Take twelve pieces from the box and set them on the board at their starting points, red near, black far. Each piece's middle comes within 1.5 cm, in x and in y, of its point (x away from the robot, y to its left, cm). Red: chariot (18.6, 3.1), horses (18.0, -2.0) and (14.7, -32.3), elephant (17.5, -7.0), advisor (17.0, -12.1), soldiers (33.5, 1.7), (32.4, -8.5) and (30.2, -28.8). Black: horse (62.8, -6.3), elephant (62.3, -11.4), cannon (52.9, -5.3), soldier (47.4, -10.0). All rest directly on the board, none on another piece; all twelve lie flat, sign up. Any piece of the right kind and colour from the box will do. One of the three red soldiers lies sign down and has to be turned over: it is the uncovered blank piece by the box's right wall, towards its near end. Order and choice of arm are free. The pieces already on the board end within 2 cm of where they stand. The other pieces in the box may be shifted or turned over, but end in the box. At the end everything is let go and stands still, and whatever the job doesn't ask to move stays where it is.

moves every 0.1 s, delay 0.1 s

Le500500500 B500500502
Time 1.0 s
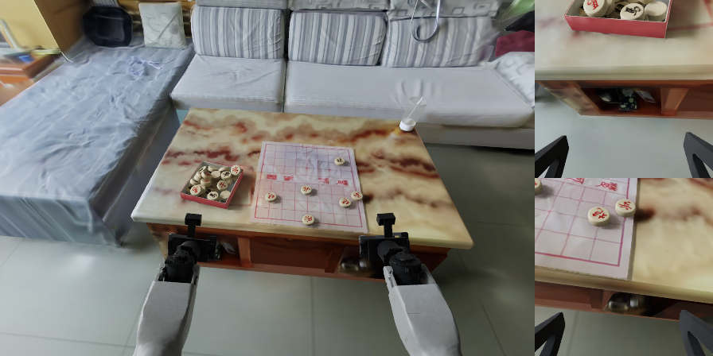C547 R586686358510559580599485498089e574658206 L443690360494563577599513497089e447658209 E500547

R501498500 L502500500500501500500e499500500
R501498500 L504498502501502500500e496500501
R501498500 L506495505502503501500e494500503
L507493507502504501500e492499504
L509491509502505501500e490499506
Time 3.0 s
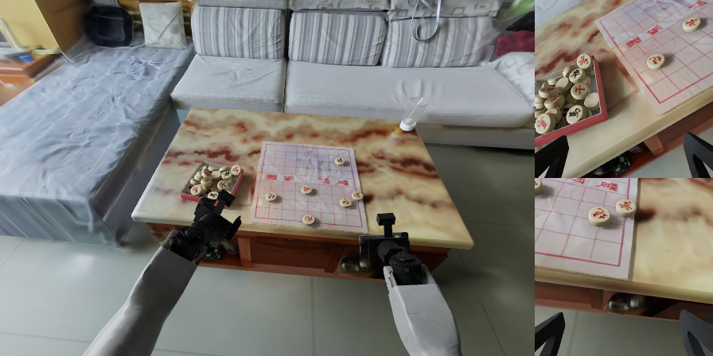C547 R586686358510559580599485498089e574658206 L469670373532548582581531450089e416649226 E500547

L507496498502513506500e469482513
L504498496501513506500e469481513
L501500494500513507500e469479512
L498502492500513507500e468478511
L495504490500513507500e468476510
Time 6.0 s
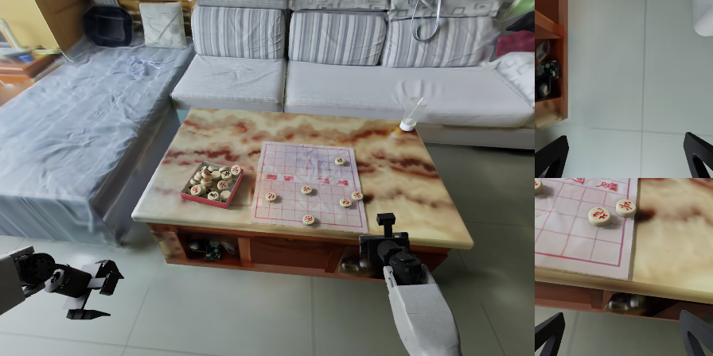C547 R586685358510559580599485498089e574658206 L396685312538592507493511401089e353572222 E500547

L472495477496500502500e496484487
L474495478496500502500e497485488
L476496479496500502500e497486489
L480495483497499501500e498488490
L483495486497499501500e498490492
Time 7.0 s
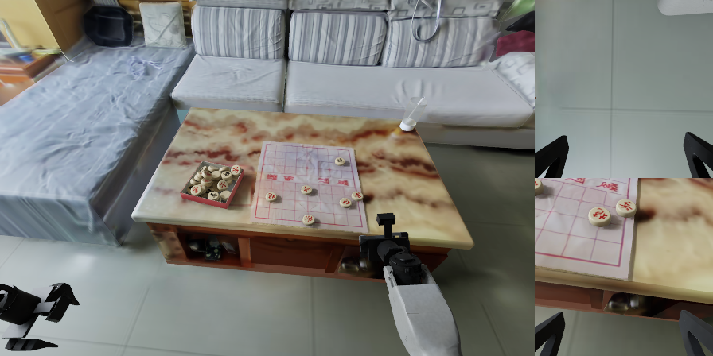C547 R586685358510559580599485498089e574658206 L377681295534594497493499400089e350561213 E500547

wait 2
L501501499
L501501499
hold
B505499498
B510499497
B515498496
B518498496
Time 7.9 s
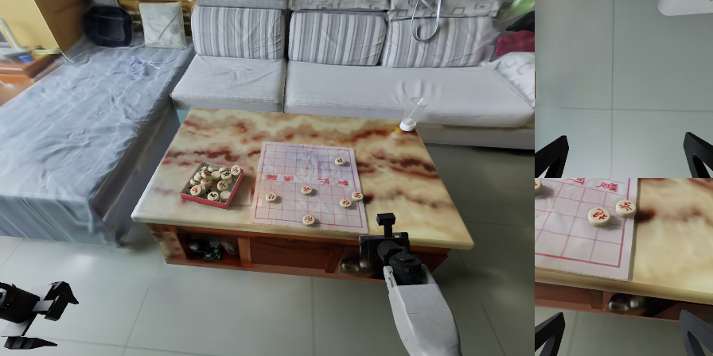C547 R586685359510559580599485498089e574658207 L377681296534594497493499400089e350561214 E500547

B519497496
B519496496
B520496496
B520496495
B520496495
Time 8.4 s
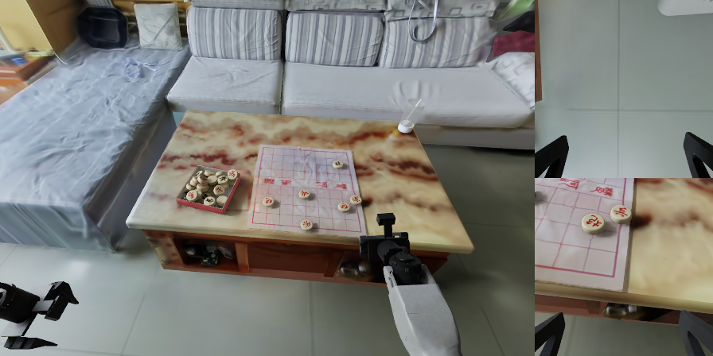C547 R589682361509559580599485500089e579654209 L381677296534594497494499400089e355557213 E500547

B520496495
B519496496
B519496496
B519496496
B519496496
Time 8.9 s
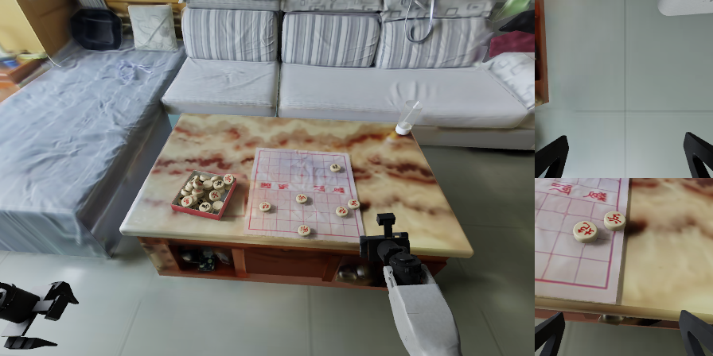C546 R588681363509559580599485500089e579654211 L380676296534594498495499400089e355557213 E500547

B520496495
B520496495
B520496495
B520496495
B519496496
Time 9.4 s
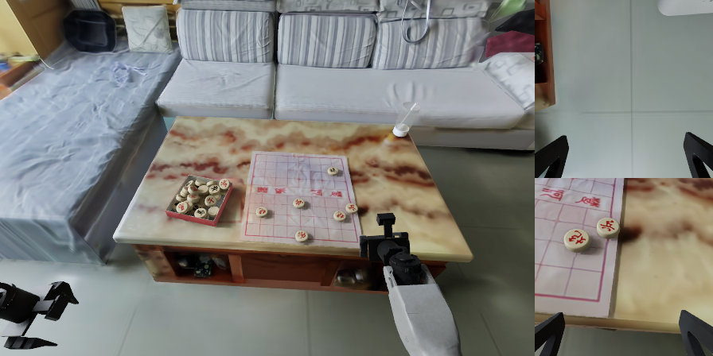C545 R593682367510559580599485499089e582654216 L385677304534594497493499400089e358557221 E500547

B519496496
B519496496
B519496496
B520496495
B520496495
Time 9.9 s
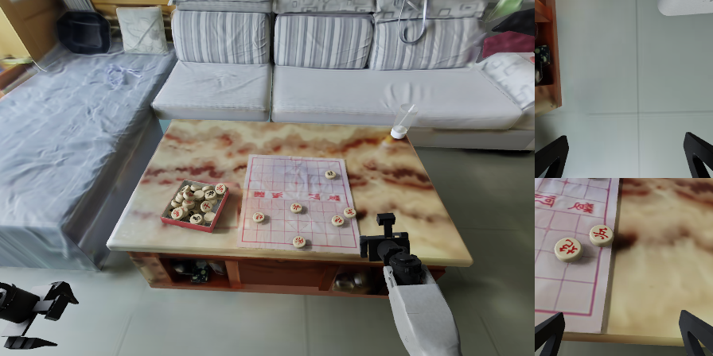C546 R587678362510559580599485499089e577650210 L379673297534594497494499400089e353553214 E500547

B520496495
B520496496
B519496496
B519496496
B519496496
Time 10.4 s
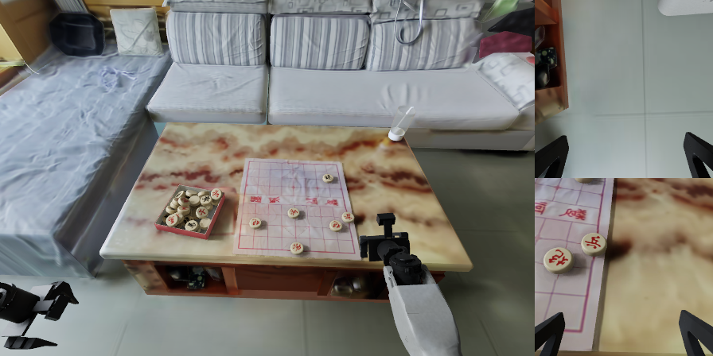C547 R588684360510559580599485499089e577657208 L380679296534594497493499400089e353560214 E500547

B519496495
B520496495
B520496495
B520496495
B520496496
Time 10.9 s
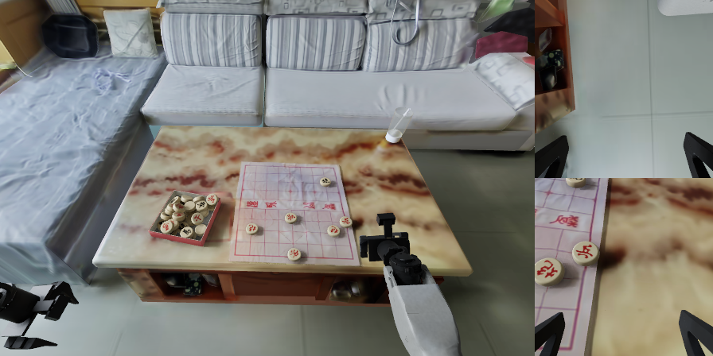C547 R586681364509559580599485500089e578653212 L379676298534594498494499400089e354556215 E500547

B519496496
B519496496
B519496496
B520496495
B520496495
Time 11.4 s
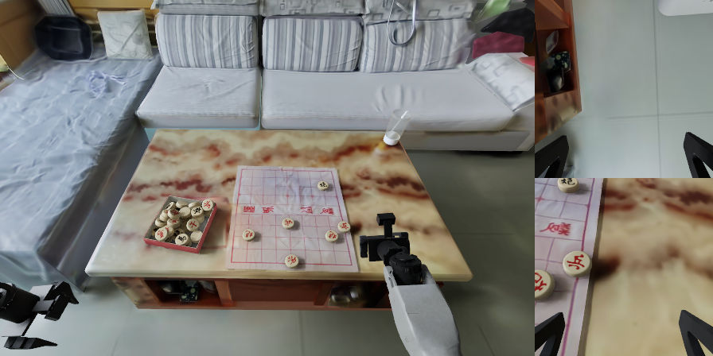C546 R589681361510559580599485499089e579653209 L381676297534594497493499400089e355556214 E500547

B520496496
B520496496
B519496496
B519496496
B519496495
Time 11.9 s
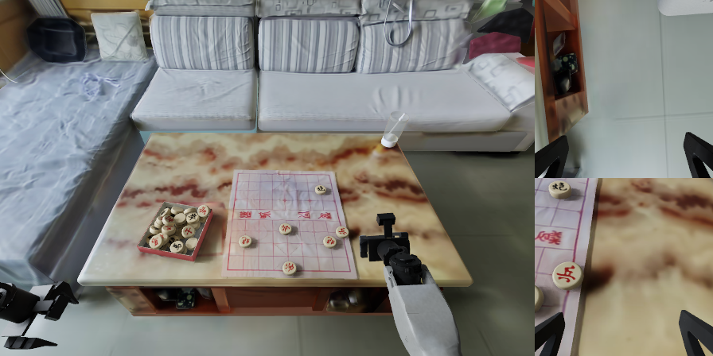C546 R588683362509559580599485500089e579656210 L381678295534594497494499400089e355559213 E500547

B520496495
B520496495
B520496496
B520496496
B520496496
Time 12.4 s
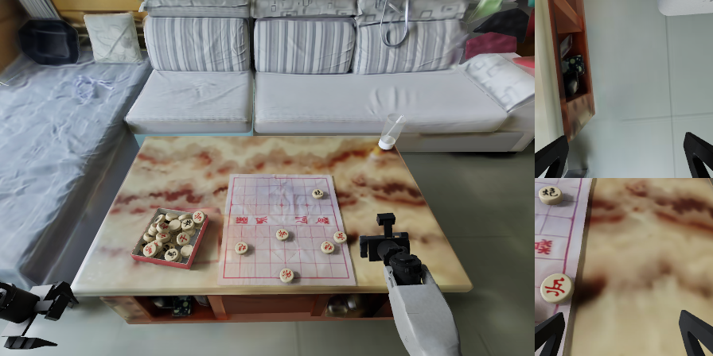C546 R590685356510559580599485499089e580657204 L382680292534594497493499400089e356560209 E500547

B519496496
B519496495
B519496495
B520496495
B520496496
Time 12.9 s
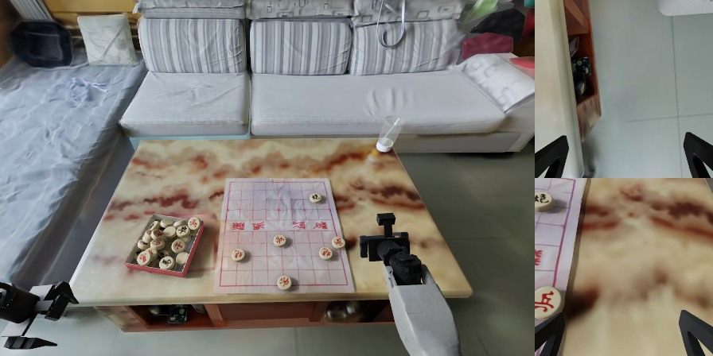C546 R589683363509559580599485500089e579655211 L381678298534594497494499400089e356558215 E500547

B520496496
B520496496
B520496496
B520496495
B519496495
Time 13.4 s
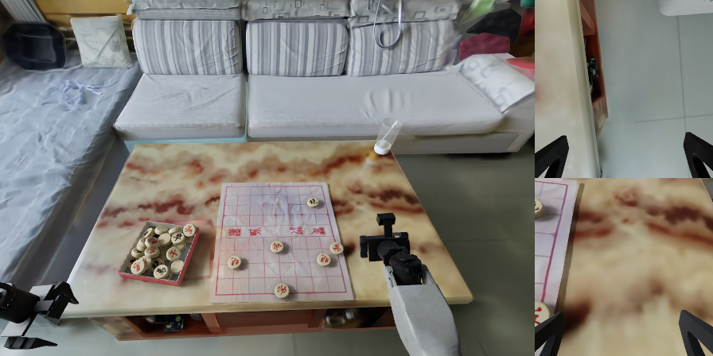C546 R588680364510559580599485499089e577652212 L379675300534594497493499400089e353555217 E500547

B519496496
B519496496
B520496496
B520496495
B520496495
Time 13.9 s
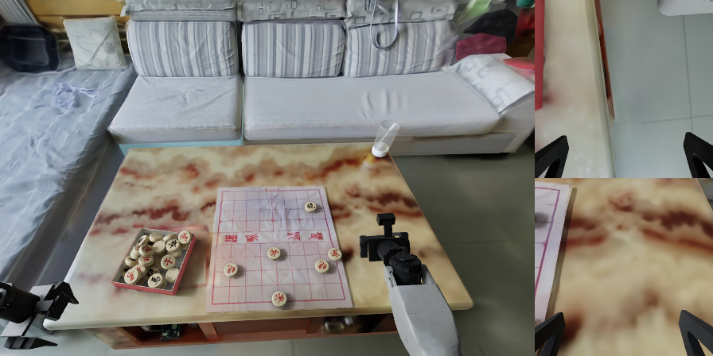C546 R588680369509559580599485500089e579652217 L381675303534594497494499400089e355555220 E500547

B520496495
B520496495
B520496496
B520496496
B519496496
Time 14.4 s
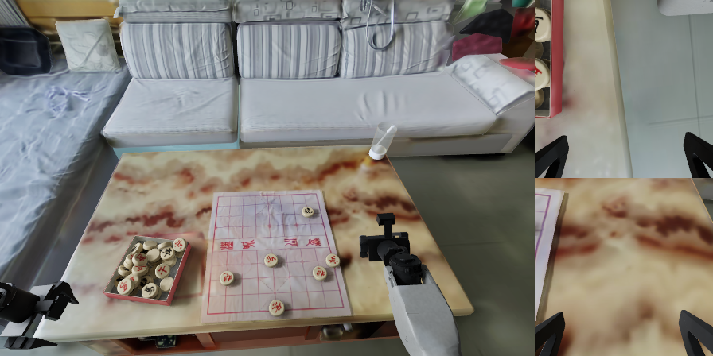C546 R587681364510559580599485499089e577653212 L379676299534594497493499400089e353557217 E500547

B519496496
B519496495
B520496495
B520496496
B520496496
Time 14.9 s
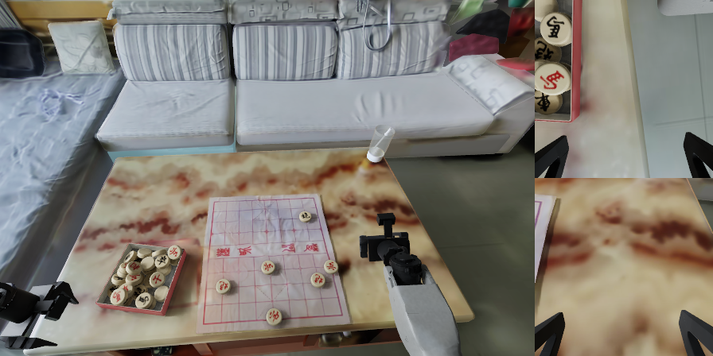C546 R588683361510559580599485499089e578656210 L380679297534594497493499400089e354559214 E500547

B520496496
B520496495
B520496495
B520496495
B519496496
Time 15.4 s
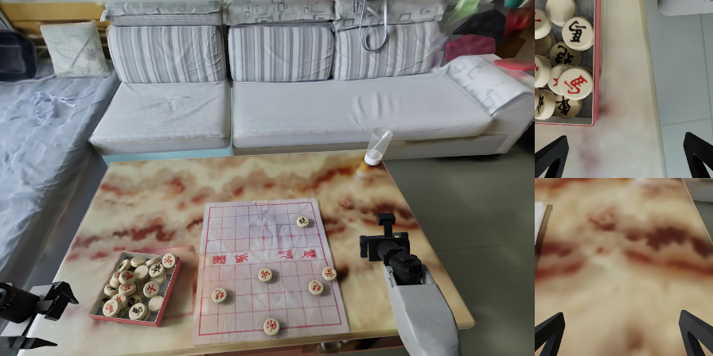C546 R587682363509559580599485500089e578654211 L380677297534594497494499400089e354557215 E500547

B519496496
B519496496
B520496496
B520496495
B520496495
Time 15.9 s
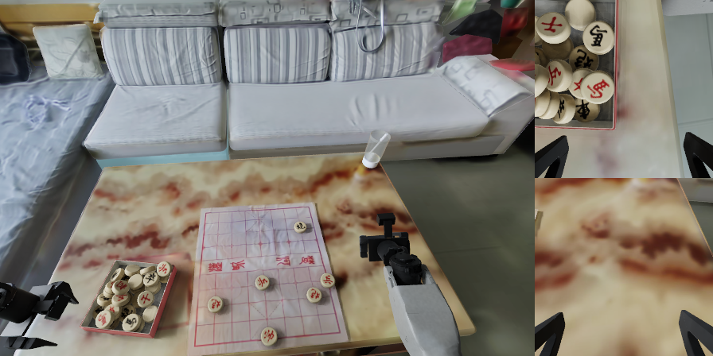C546 R589682363510559580599485499089e579654211 L382677298534594497494499400089e356557216 E500547

B520496495
B520497496
B520497496
B520497496
B520496495
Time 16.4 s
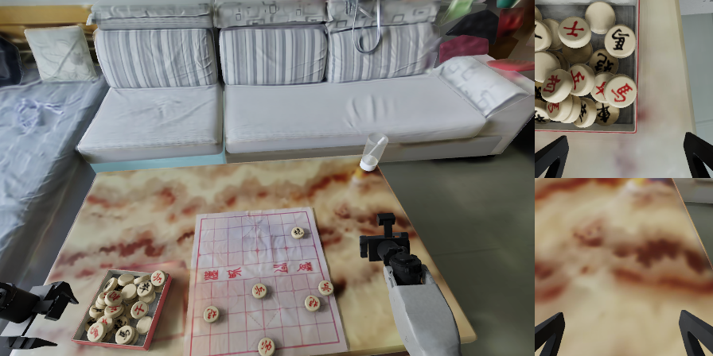C546 R587682362509559580599485500089e578654210 L380677296534594497494499400089e354557213 E500547

B520496495
B520496496
B519496496
B519496496
B519496495
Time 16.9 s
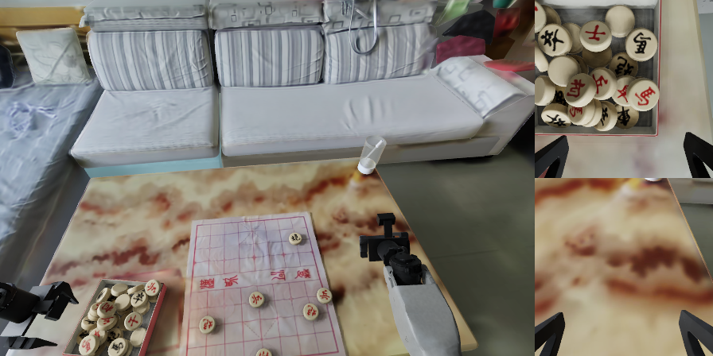C546 R589680364510559580599485498089e577652212 L380675302534594497493499400089e353555219 E500547

B520496495
B520496495
B520496496
B520496496
B515497497
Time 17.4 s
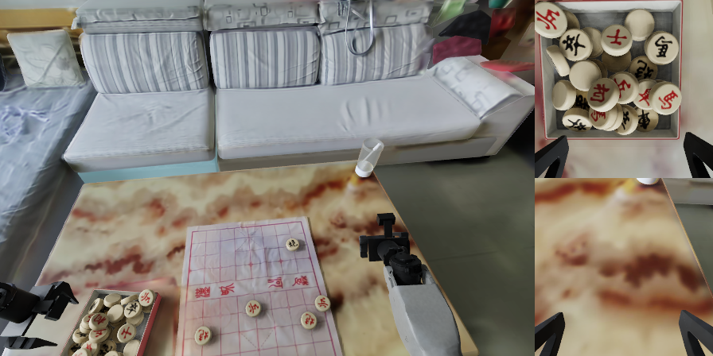C547 R585683357510559580599485499089e574656204 L377678292534594497493499400089e351559209 E500547

B510497498
B505498499
hold
hold
E540608
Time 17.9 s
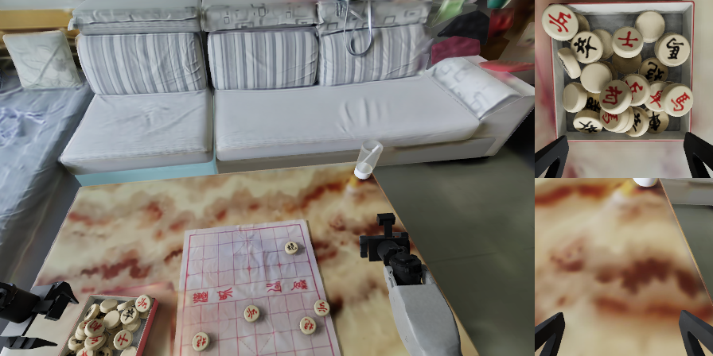C546 R585679363509559580599485500089e575651211 L377674297534594497494499400089e352554214 E501549

E540608
E521566
E500513
hold
hold
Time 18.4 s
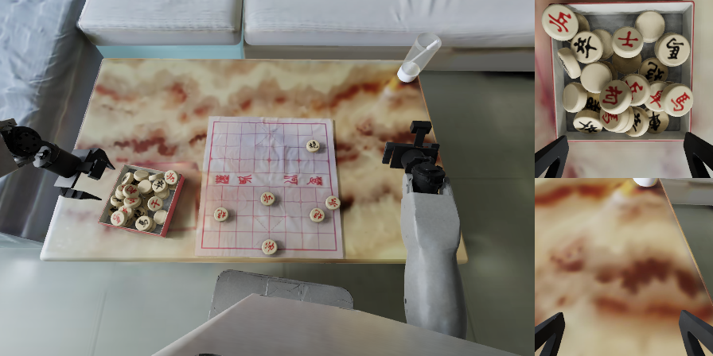C568 R605678348520559578598485486089e575650199 L391673311533594493481499402089e354553233 E508568

L505503495501508501500
L509506491502516502500
L513507488503520503500
L517507487503520502500
L516507486502520502500
L513508485502520502500
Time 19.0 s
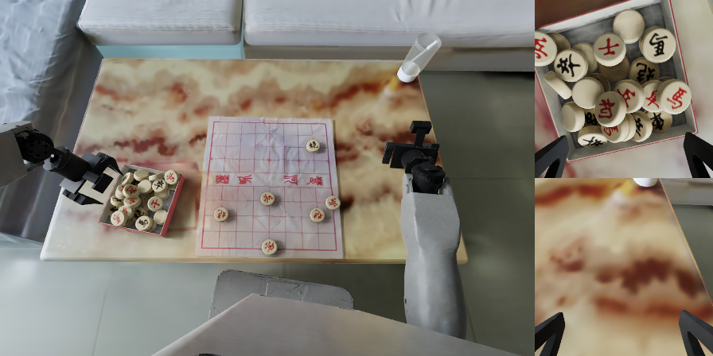C568 R605678348520559578598485486089e575650199 L394675308526596489454503411089e354554233 E508568

L513508486502520502500
L514508486502519502500
L514508486502519502463
L515507486502520502463
L514507486502520502477
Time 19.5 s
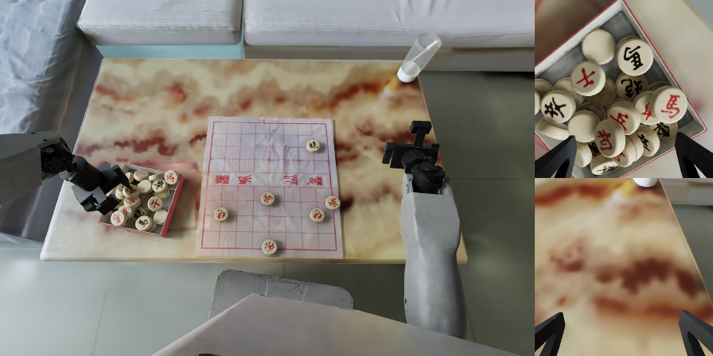C568 R605678348520559578598485486089e575650199 L399678302517598486426503433066e354556234 E508568

L515508486502520502500
L514509486501520502500
L514509486501520502500
L514509487502520502500
L513510486502520502500
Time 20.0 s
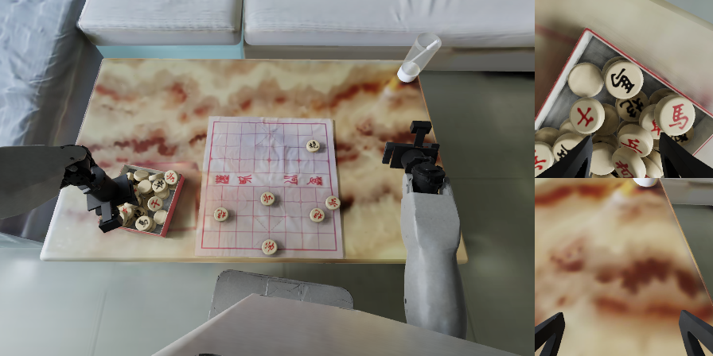C568 R605678348520559578598485486089e575650199 L405682296506599486407501463052e355558235 E508568

L509507490501511500500
L507508493501510500500
L503509496501512501500
L503510495501513502500
L505507495500506500500
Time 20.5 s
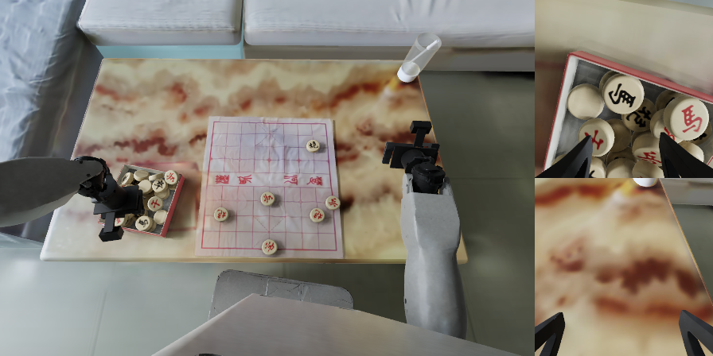C568 R605678348520559578598485486089e575650199 L407686293500599488401499486052e355560236 E508568

L502506496
L501507497
L500509498
L500507498
L500506499
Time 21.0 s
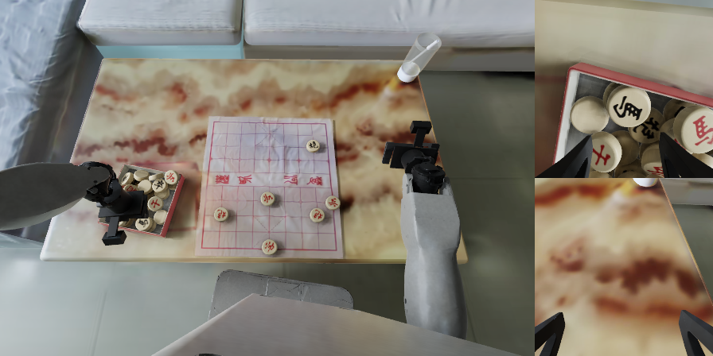C568 R605678348520559578598485486089e575650199 L409689292500599487400499490052e356562237 E508568

L499506500
L499505500
L500503499
hold
hold
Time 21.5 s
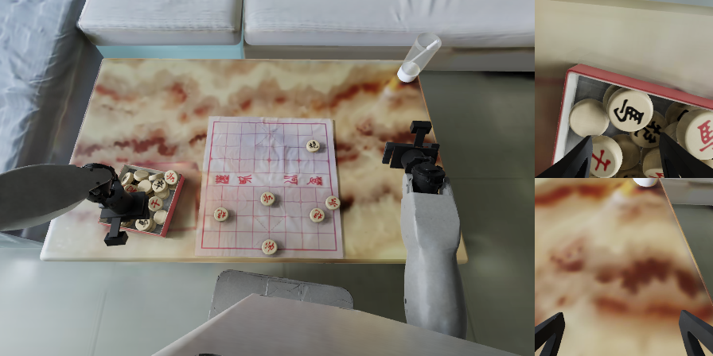C568 R605678348520559578598485486089e575650199 L409690292501599487400499490052e356563238 E508568

hold
L498507498
L498513496499501501500
L498517495
L499517496
L500515498
L499514499
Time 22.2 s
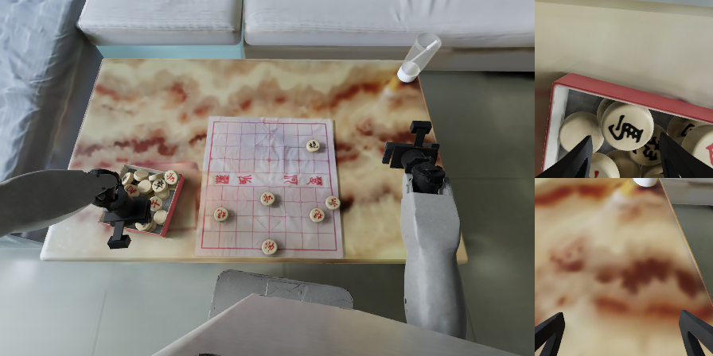C568 R605678348520559578598485486089e575650199 L408696290500599487400498491052e357566239 E508568

L500512499
L500510499
L500508499
L500506500
L500504501
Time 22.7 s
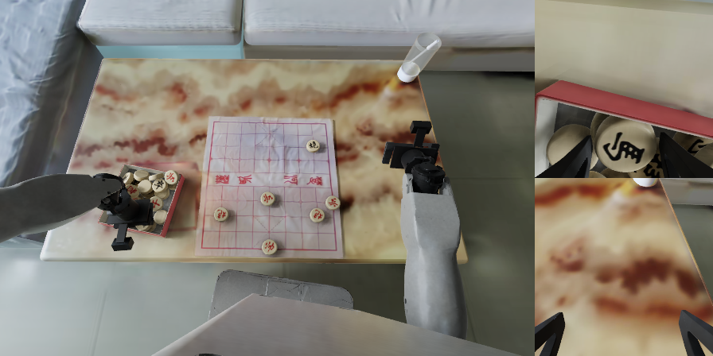C568 R605678348520559578598485486089e575650199 L408701290500599487400498491052e358569240 E508568

L500503501
L500502501
hold
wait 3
L500500500500500501495
L500500500500500500495
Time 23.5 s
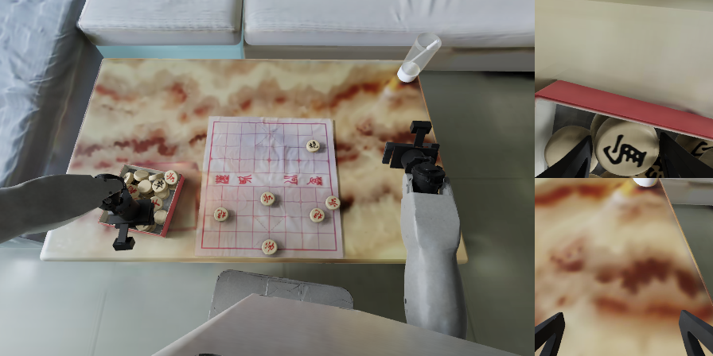C568 R605678348520559578598485486089e575650199 L408702290499599487400498491051e358570240 E508568

L500500500500500500490
L500500500500500500490
L499500500500500500490
L500500500500500500495
L499500500500500500495
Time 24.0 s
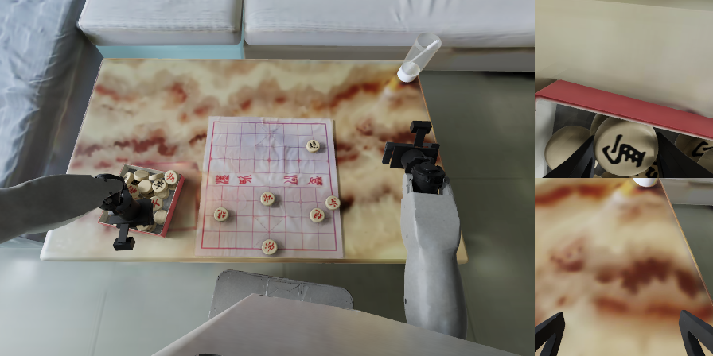C568 R605678348520559578598485486089e575650199 L408702290500599487400498491045e358570240 E508568

L500496503500500500495
L501492507500500500505
L501489507
L500488505
L500483506
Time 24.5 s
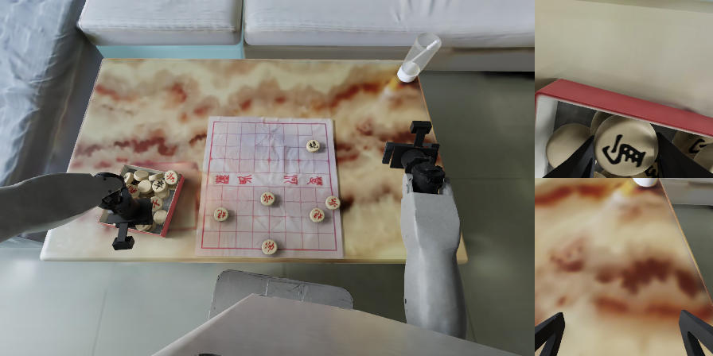C568 R605678348520559578598485486089e575650199 L408700290499599486400498491045e358569240 E508568

L500480506
L501477505
L500475503
L500484502
L500493502
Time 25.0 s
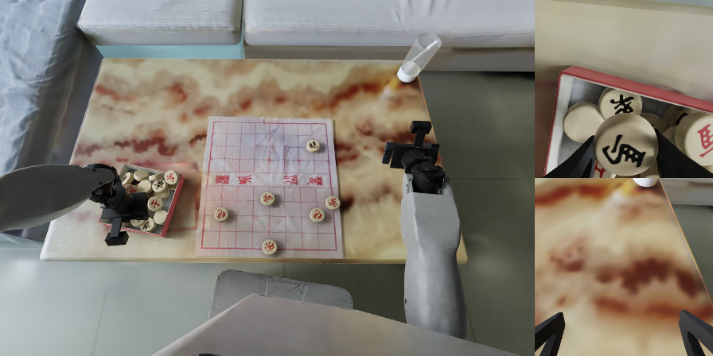C568 R605678348520559578598485486089e575650199 L408691291499599486400498491045e357565238 E508568

hold
hold
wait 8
L508498512500498500500
L515497525500497500500
L517497527
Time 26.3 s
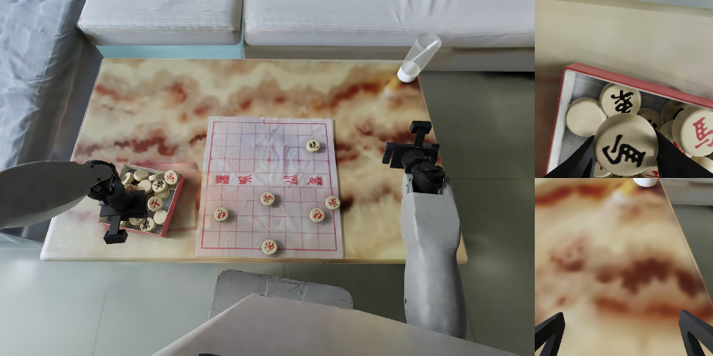C568 R605678348520559578598485486089e575650199 L409690294499599485401497489045e357565239 E508568

L518498528501498500500
L518499527499497500500
L519499532500497500500
L517499524
L517499525501498500500
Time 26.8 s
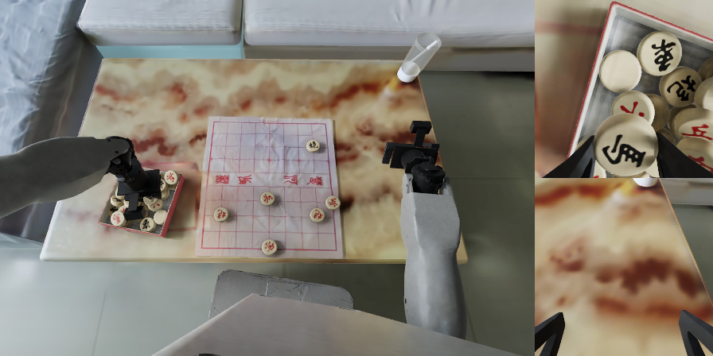C568 R605678348520559578598485486089e575650199 L418688308500599486401498485045e361572247 E508568

L516500527500497500500
L518501533500496500500
L518499525
L517499525501498500500
L515501527
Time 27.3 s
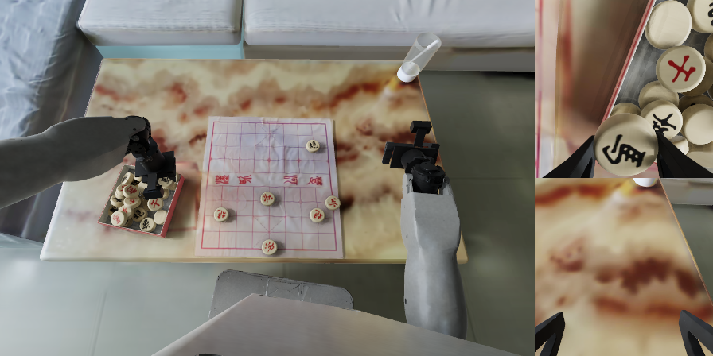C568 R605678348520559578598485486089e575650199 L426688320501599486402498481045e367579256 E508568

L517502533500497501500
L518500524
L519499525501498499500
L516501527500497500500
L517502533500496500500
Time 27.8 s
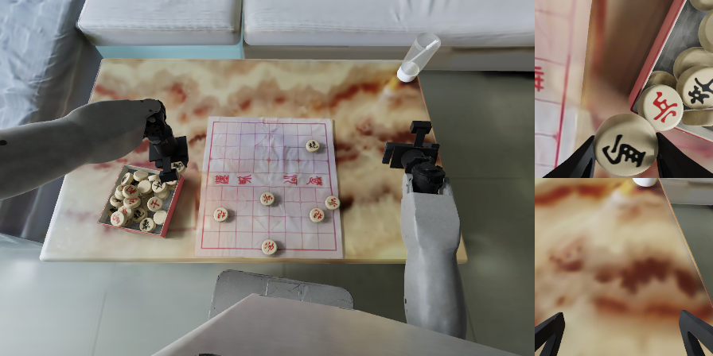C568 R605678348520559578598485486089e575650199 L432688332500599485403497477045e373585264 E508568

L518501524
L518500524501498499500e516504520
L516502527500497501500e519505523
L517501535501496501500
L518497528502497499500
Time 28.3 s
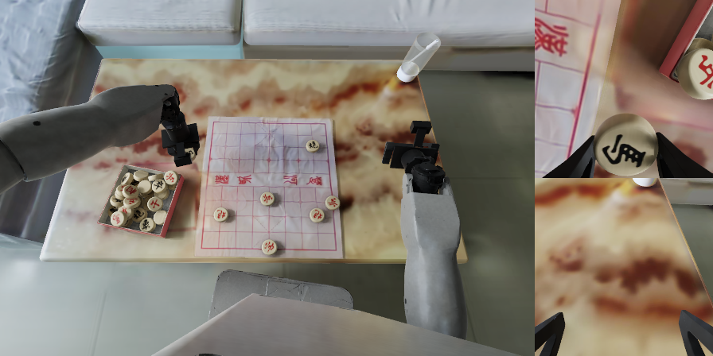C568 R605678348520559578598485486089e575650199 L439690344500599484404496472045e382589273 E508568

L518499525501498499500
L517502527500497500500
L517503533500496501500
L518502521
L519500523500498500500
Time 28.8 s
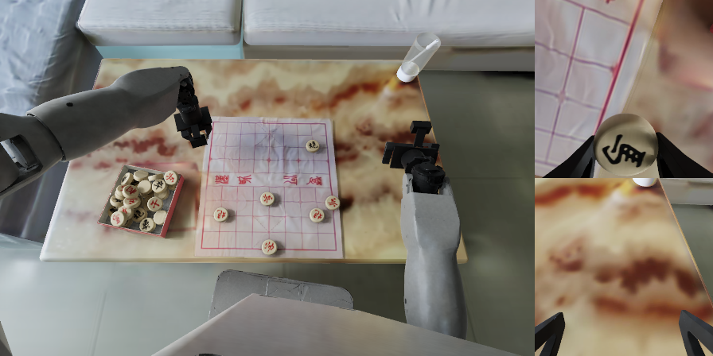C568 R605678348520559578598485486089e575650199 L448690358501599486406497467045e392593283 E508568

L517501528500497500500
L516502534500496501500
L517500523
L520502523501499499500
L518505526500498500500e531500520
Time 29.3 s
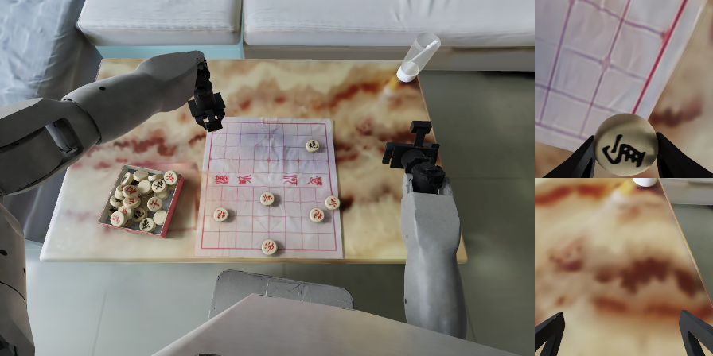C568 R605678348520559578598485486089e575650199 L456690370502599486407497463045e405596291 E508568

L515506530500496501500e536500522
L520506528
L519507523501498499500
L514510515
L508509510500498500500
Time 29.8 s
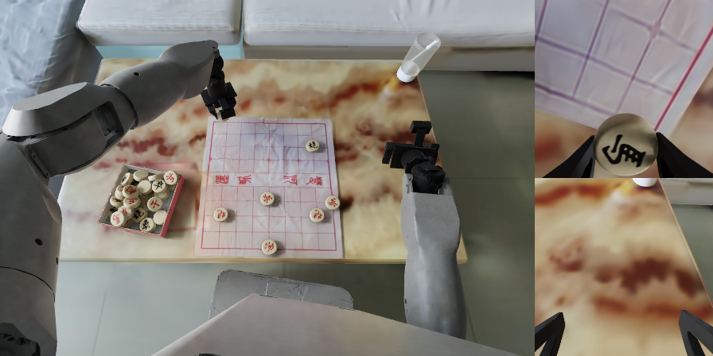C568 R605678348520559578598485486089e575650199 L464693383503599486409497459045e420597299 E508568

L501510505
L498511501
L498511499
L498511498
L499510498
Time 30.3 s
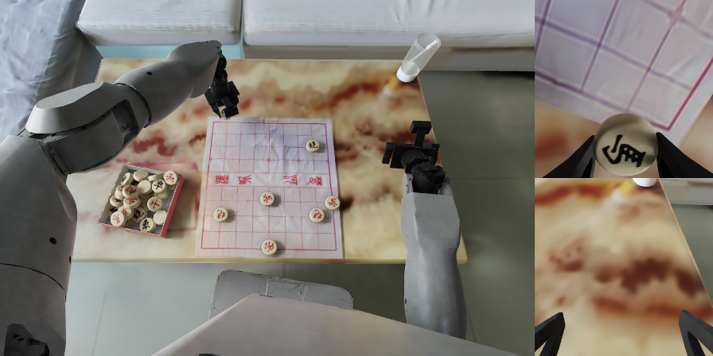C568 R605678348520559578598485486089e575650199 L464696386503599487410497457045e426599301 E508568

L500510498
L500510499e505499503
L499508499e503498503
L499503500
hold
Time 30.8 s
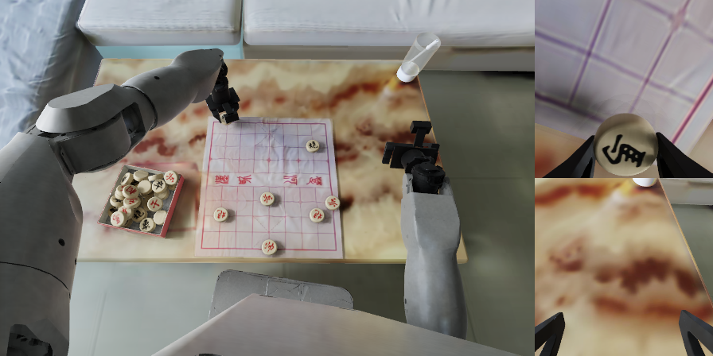C568 R605678348520559578598485486089e575650199 L464701384502599485409496458045e428599301 E508568

hold
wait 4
L498501502
L497502503
L499504502
L501506500
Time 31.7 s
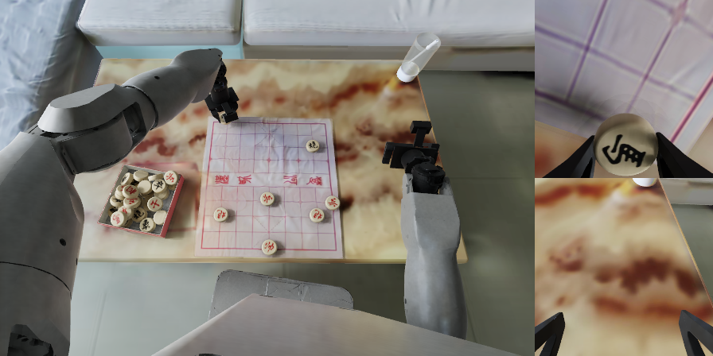C568 R605678348520559578598485486089e575650199 L463701385503599486410496457045e429600301 E508568

L502508499
L502509498
L501507499
L501506499
L501506500
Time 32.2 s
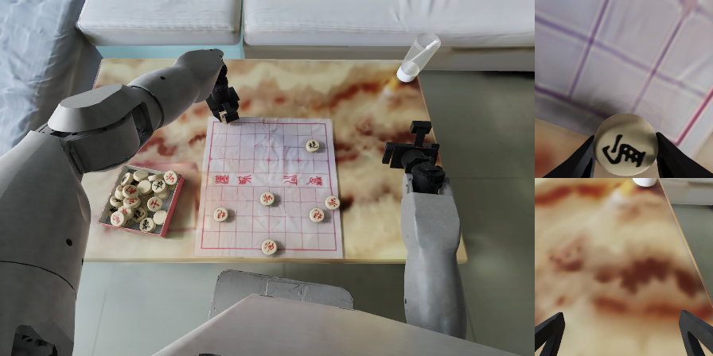C568 R605678348520559578598485486089e575650199 L464703386503599487410497457045e431600302 E508568

L500505499500500500523
L501503499500500500523
L500502498500500500516
L500502498
L500502498
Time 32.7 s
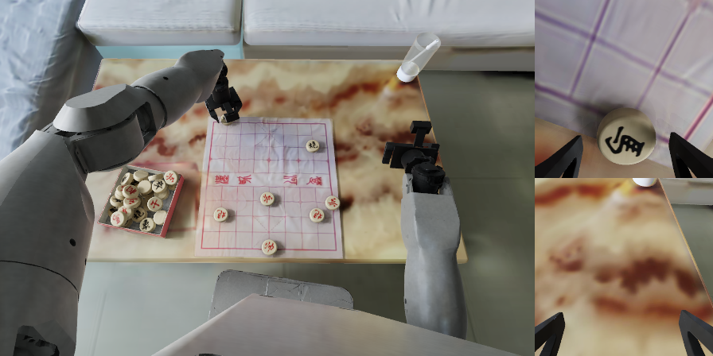C568 R605678348520559578598485486089e575650199 L464703387503599487410498457067e433601302 E508568

L500502498
L500502499
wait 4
L500495503
L501490505
L501487505
L501488503
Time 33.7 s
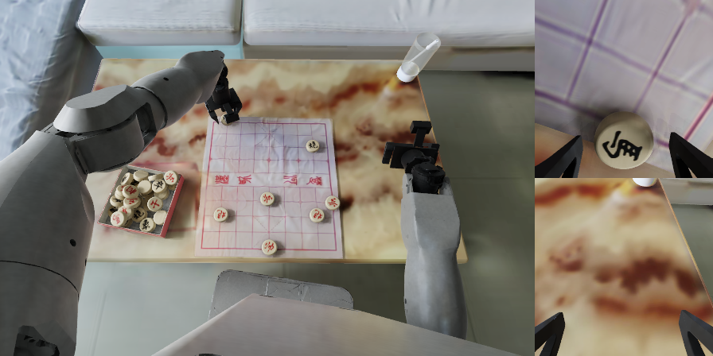C568 R605678348520559578598485486089e575650199 L464704386503599486409496458067e432600302 E508568

L500478503
L497470503501499501500
L489472491501500502500
L482477480502500503500
L478483472501500503500e449484485
